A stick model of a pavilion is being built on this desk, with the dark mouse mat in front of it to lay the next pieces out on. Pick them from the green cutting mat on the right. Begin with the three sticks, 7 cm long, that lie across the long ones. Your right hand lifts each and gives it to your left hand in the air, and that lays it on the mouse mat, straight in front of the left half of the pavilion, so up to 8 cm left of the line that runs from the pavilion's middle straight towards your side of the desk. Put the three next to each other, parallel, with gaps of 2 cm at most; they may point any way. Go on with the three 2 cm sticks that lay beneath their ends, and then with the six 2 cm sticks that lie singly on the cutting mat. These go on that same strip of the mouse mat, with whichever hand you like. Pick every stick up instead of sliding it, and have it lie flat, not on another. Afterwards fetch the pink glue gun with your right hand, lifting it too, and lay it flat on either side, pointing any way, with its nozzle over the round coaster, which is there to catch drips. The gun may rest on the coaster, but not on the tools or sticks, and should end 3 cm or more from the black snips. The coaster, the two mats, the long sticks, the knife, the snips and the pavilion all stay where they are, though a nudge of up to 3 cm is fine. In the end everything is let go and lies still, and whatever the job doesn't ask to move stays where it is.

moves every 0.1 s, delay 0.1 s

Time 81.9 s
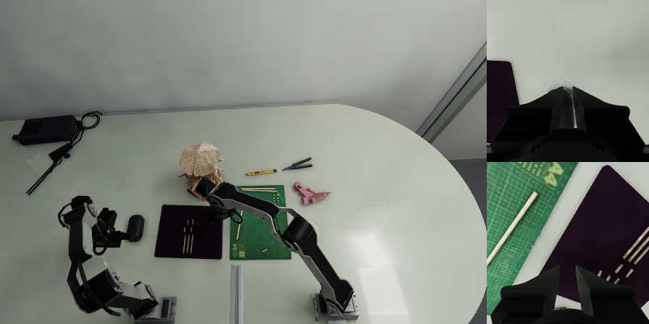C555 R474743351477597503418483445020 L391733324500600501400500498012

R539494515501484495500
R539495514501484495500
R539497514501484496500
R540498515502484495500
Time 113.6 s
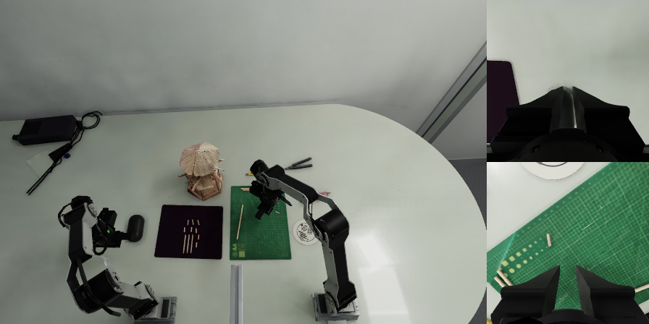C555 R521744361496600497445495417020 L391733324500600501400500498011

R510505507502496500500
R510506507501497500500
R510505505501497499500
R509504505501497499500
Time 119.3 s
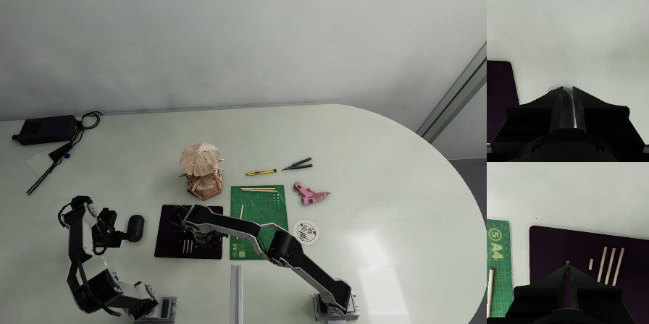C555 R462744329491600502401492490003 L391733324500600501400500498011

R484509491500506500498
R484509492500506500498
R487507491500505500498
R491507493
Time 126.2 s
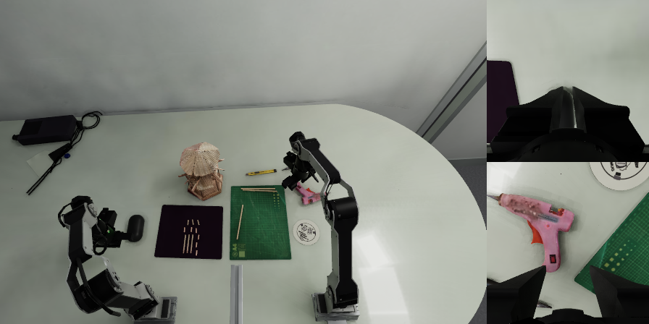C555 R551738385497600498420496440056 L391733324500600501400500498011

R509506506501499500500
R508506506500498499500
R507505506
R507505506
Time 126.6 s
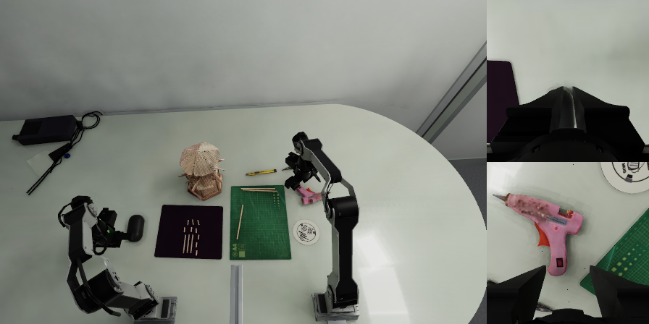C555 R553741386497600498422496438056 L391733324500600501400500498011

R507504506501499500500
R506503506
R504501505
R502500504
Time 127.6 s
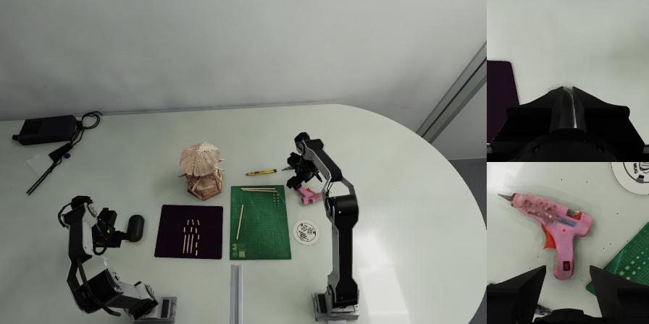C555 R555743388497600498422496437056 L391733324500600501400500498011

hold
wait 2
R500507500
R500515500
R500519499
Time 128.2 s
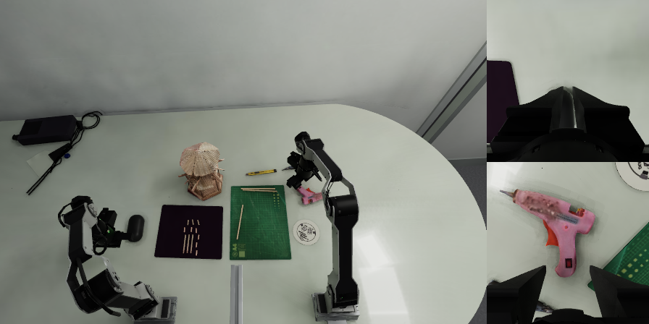C555 R555742389497600499422497437056 L391733324500600501400500498011

R500522496
R500518496
R500515496
R500508497499499500460
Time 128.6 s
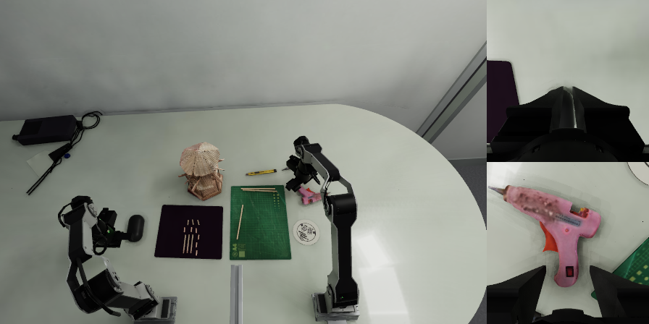C555 R555749389497600500422497437056 L391733324500600501400500498011

R500504497499499500460
R500502498499500500460
R500501498499500500469
R500501498499500500469
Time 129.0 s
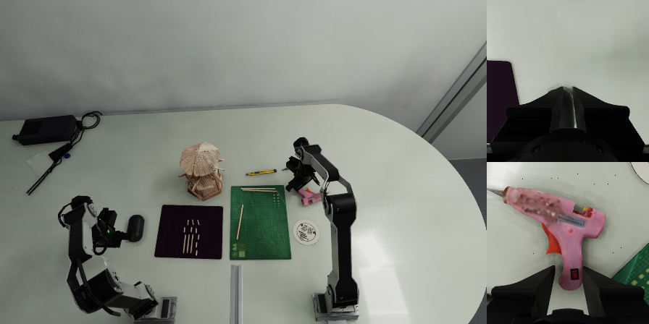C555 R555751389497600499423497436032 L391733324500600501400500498011

R500502497499500500469
R500496498
R500491498
R500485498500506500490
R500481500501511500490
R500478501502516500490
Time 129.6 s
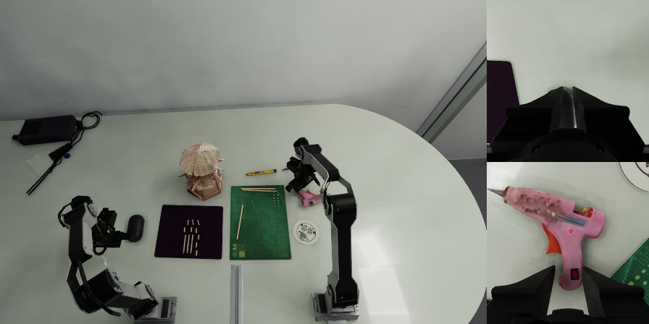C555 R555749388497600497420496440032 L391733324500600501400500498011

R501479501502519500490
R501481499501520500490
R502482498501520500490
R503484496501520500490
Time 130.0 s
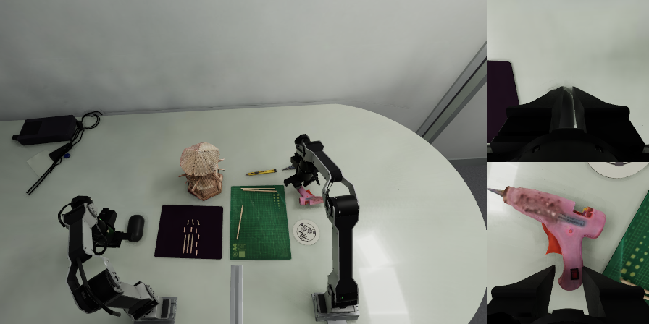C555 R555744387497600498407497464032 L391733324500600501400500498011

R504484494501521500490
R504486492501521500490
R504488489501520500490
R505491488501520500490
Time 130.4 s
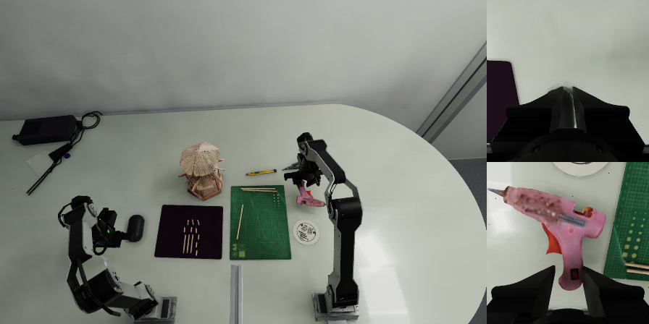C555 R557740385497600500400497492032 L391733324500600501400500498011

R505492488501520500490
R505495489501520500490
R505497489501520500490
R505501490501521500490
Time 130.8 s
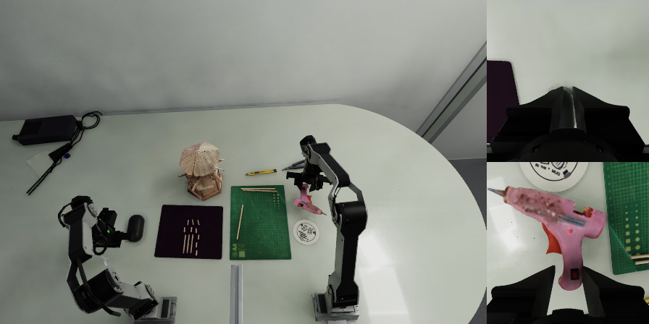C555 R559739380497600500402497520032 L391733324500600501400500498011

R505503490501521500490
R504505492501520500490
R503507493501520500490
R502509496501520500490
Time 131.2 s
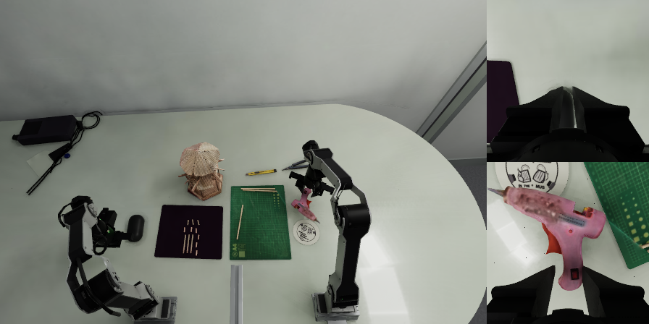C555 R560741377498600501412497548032 L391733324500600501400500498011

R502510497500520500490
R501510498500521500490
R501511499500520500490
R501507499500512500490
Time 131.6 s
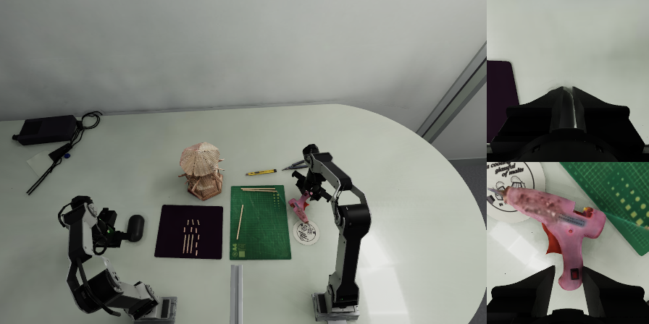C555 R561745376498600502430497571032 L391733324500600501400500498011

R501506499501504500490
R500506500
R500506500500502500490
R500506500
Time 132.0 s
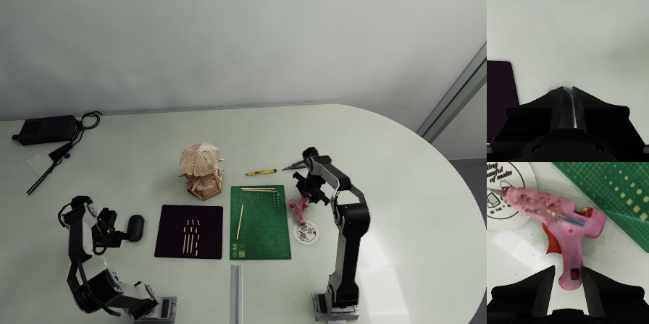C555 R561748376498600502434497575032 L391733324500600501400500498011

R500507501500502500490
R500506501
R500503500
R500502500
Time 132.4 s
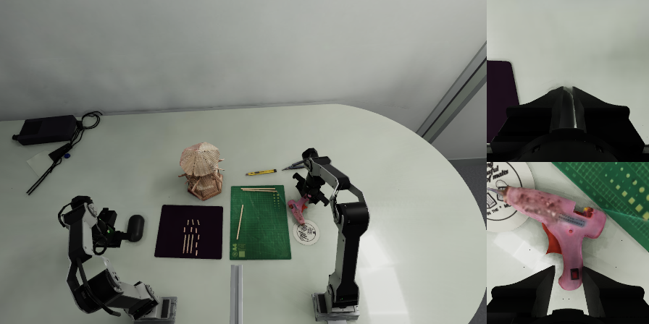C555 R561750376498600502435498576032 L391733324500600501400500498011

R500502500
R500502500
hold
hold
hold
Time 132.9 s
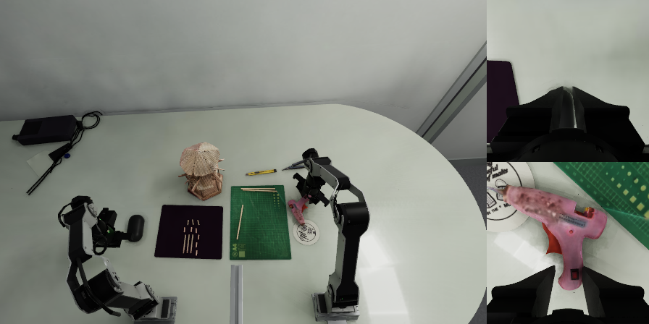C555 R562750376499600502436498577032 L391733324500600501400500498011

hold
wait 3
R499500501501501500521
R499500501501501500521
R500500500500500500518
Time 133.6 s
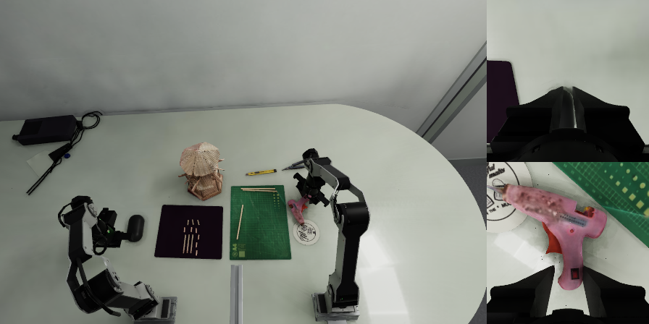C555 R562751376499600503437497578041 L391733324500600501400500498011

R500498499
R500498500
R500498499
hold
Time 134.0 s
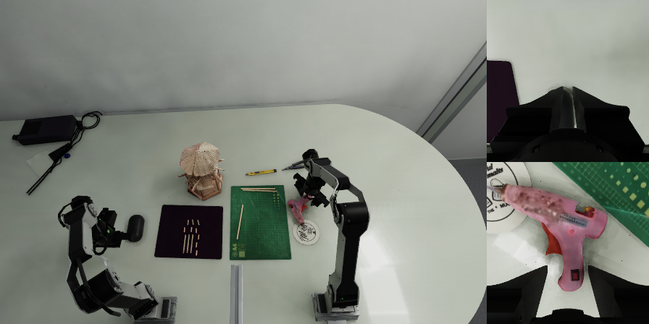C555 R562751376499600503437497578052 L391733324500600501400500498011

R500489500
R500480500
R500471503
R500467504
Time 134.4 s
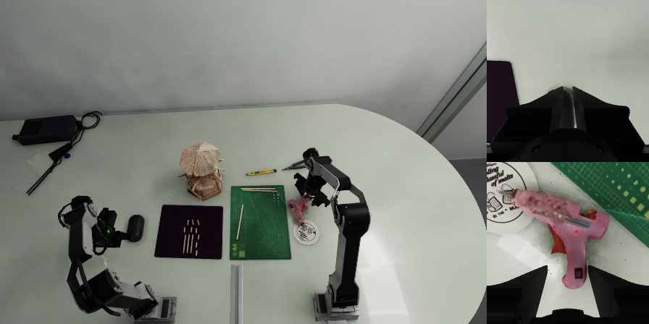C555 R562747375499600500437499578052 L391733324500600501400500498011

R500465504
R500465504
R500468504
R500471504
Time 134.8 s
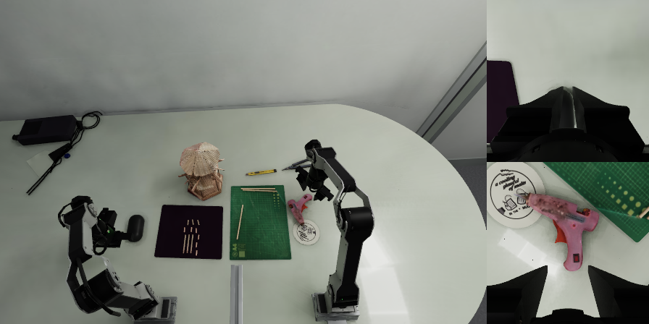C555 R562736375499600501437499578052 L391733324500600501400500498011

R500482503
R500491502
R500497501
hold
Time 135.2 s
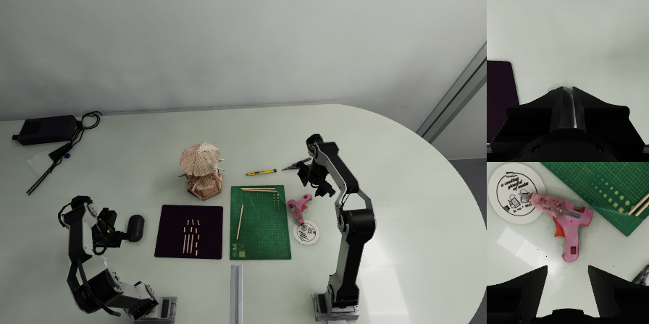C555 R562730376499600502437498578052 L391733324500600501400500498011

hold
hold
hold
hold
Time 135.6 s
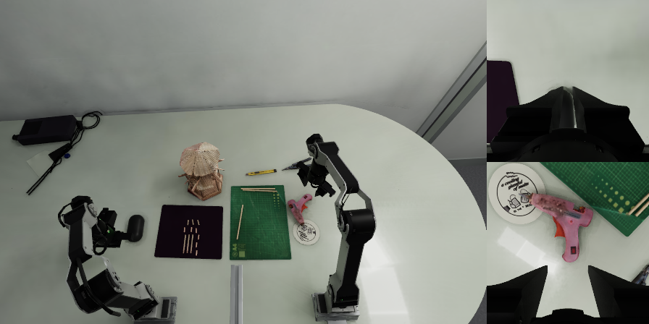C555 R562730376499600502437498578052 L391733324500600501400500498011

hold
hold
hold
hold
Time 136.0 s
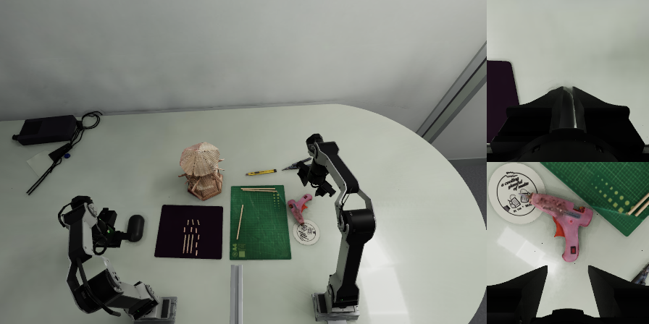C555 R562730376499600502437498578052 L391733324500600501400500498011

hold
hold
hold
hold
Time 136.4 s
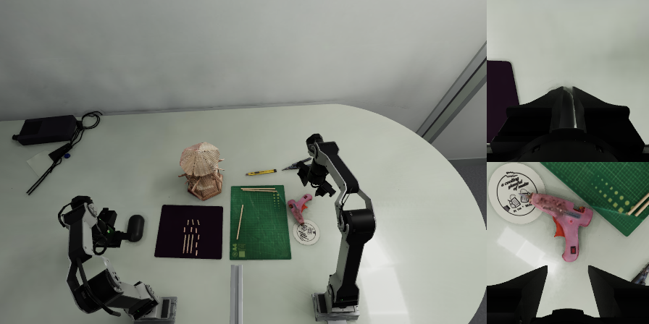C555 R562730376499600502437497578052 L391733324500600501400500498011

done
